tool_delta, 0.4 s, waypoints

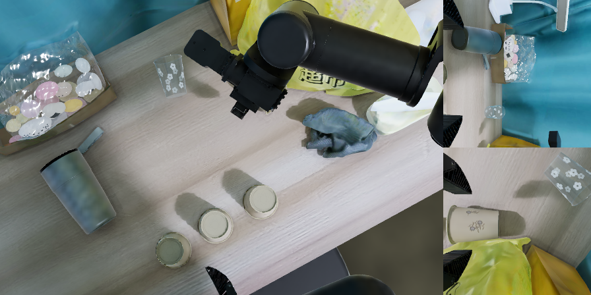R 66 999 286, 7 97 24, 56 -24 80, 76. L -79 921 -69, -45 25 86, 89 0 46, 105. Camera 1099, 0 99 17, 100 0 0

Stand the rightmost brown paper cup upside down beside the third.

R500495565500500500501 L500500500500500500500
